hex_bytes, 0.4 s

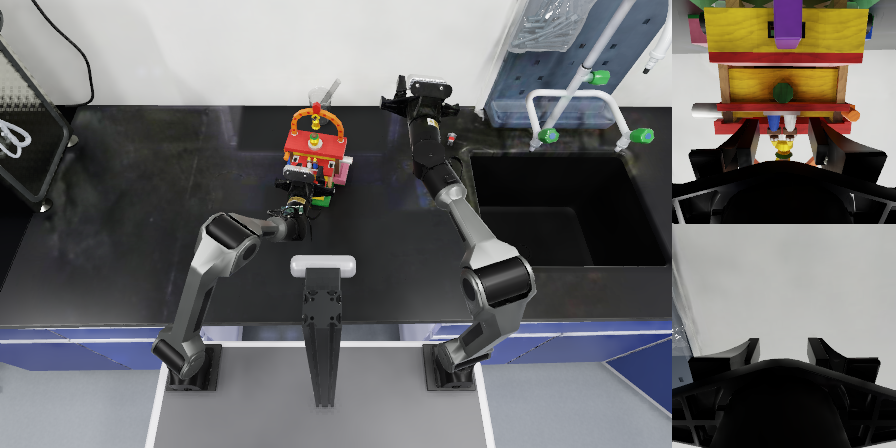R 182 618 704, 0 5 100, -99 -11 1, 49. L -57 928 710, 17 17 97, -98 0 18, 48. Camera 1038, 2 87 50, 100 -2 0

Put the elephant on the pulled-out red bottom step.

8008008008008008006D57FA804803800800800724
